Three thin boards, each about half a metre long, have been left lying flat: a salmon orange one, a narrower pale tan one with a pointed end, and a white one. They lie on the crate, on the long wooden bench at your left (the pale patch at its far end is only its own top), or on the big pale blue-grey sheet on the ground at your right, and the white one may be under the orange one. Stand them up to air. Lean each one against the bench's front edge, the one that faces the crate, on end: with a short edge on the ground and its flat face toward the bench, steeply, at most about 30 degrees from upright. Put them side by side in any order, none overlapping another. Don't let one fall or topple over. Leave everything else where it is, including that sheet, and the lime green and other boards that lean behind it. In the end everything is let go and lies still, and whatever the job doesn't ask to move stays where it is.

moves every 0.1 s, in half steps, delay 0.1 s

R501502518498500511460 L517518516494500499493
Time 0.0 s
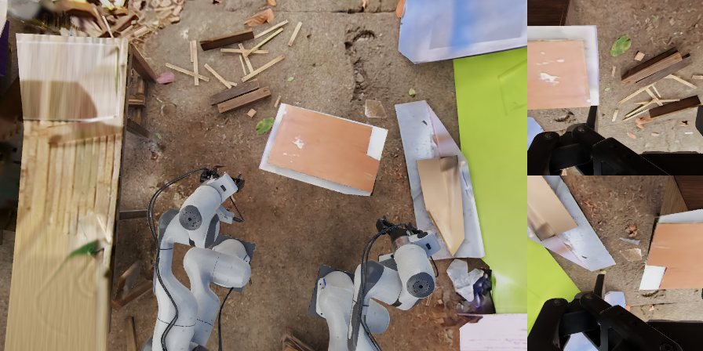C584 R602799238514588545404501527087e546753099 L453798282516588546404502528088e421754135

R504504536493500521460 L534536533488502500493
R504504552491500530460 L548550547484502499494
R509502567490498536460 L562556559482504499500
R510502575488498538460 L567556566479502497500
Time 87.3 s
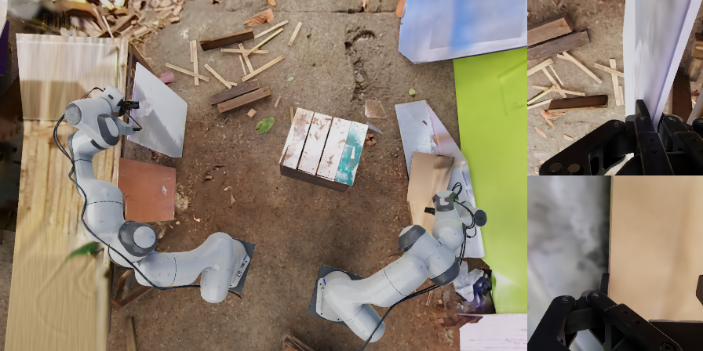C584 R696939241488599504404487526080e626792208 L350823357516591539401515504007e381759219

R458494505501504506500 L438476506504494510493
R460494504501504506500 L440472505504494510493
R454494505501506506500 L446468505502496510493
R450496506501506506500 L448464502502496510493
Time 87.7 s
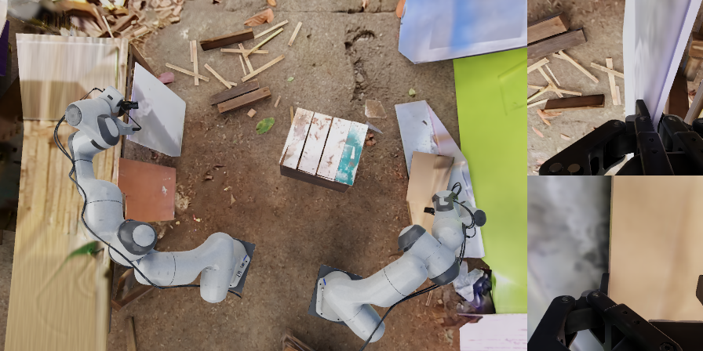C584 R696939241488599505404487527080e626792208 L348826358515590540401515504007e380760220

R450496506499506506500 L450462502502496510493
R452494506499506506500 L451462500501496508493
R456494505499506504500 L451462500501496508493
R458494505499504504500 L451462498501496508493
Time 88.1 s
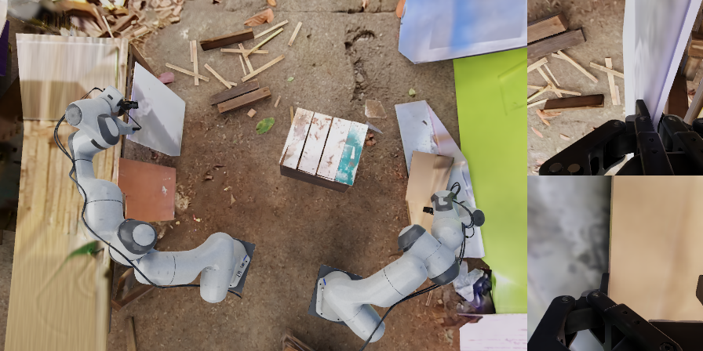C584 R694939242488599505405487528080e626791208 L348826359515590540401514504007e380760220

R460494504501504506500 L457466497501496508493
R462494502501504506500 L469472495499498506493
R468492501 L485482492
R480492501 L497492492
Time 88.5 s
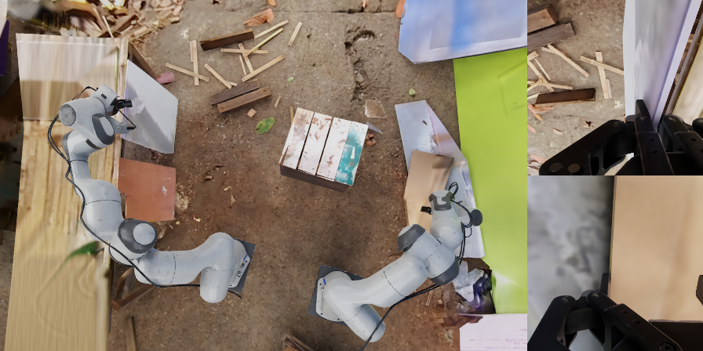C584 R691939242487599505405486529080e625790209 L342822359512590542401512503007e380761221

R492492501 L503498493
R502492500 L503500493
R508494499 L501500494
R510496500 L501500494
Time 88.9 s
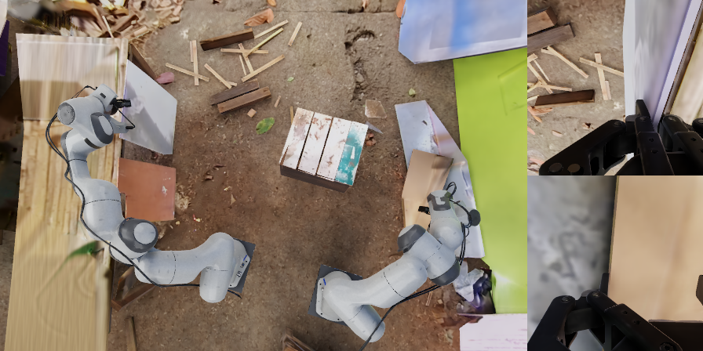C584 R688939242486599505406485530080e625788208 L342821359511590541401511503007e381760221

R510498498 L501500496
R508500499
R506502497 L504502497
R506502499 L504502497
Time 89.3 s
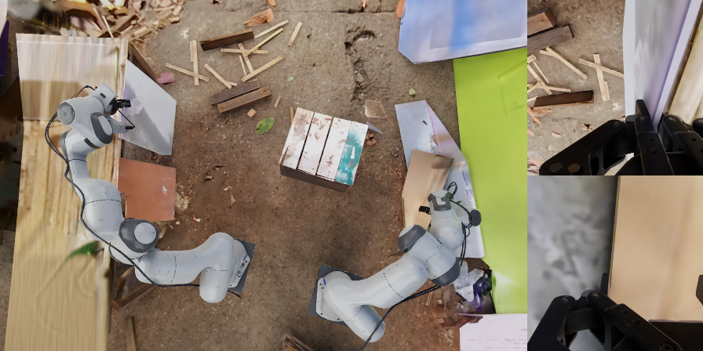C584 R689938242486599506406485530080e625788208 L341821359511591541401511503007e381760221

R504502499 L504502497
R504502501
R502502502
R502502502
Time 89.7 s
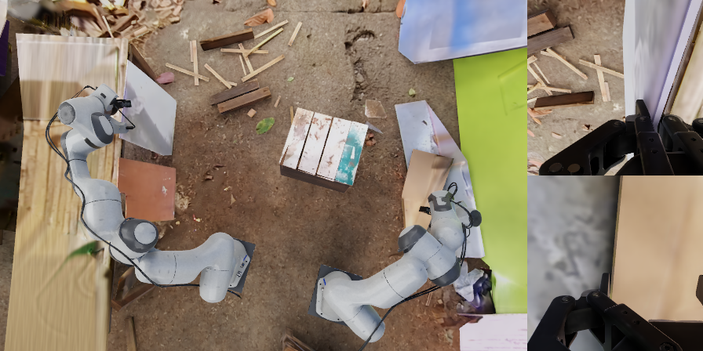C584 R689938242486599506406485530080e625788208 L342821359511591540401510503007e381760221

R502502502
R502502502
R502502502
R502504502
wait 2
R500504500
R500504500
R500474500500504500500 L486516502501498494493
R500444502500510500500 L472532502502498489493
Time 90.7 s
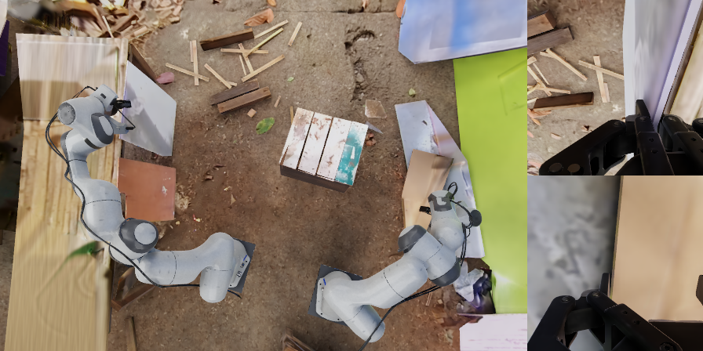C584 R689938242486599506406485530080e625787208 L342821358511591540401511502007e381760221

R500436500500512500500 L470536501502500488493
R490414489500510500500 L469536507502502488493
R478402475498508502500 L472534513504504487493
R466390465497506505500 L474532514502504488493
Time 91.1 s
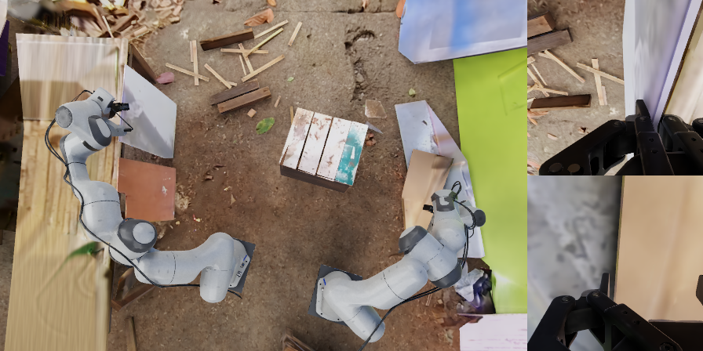C584 R692931244488599508406486533080e624783207 L338825356513591540401514500007e380761221

R462408468497504505500 L480526515502504489493
R458404466495504505500 L486522516503506491493
R454402463495504505500 L491520518501506494493
R451394461495504505500 L493518519501506494493
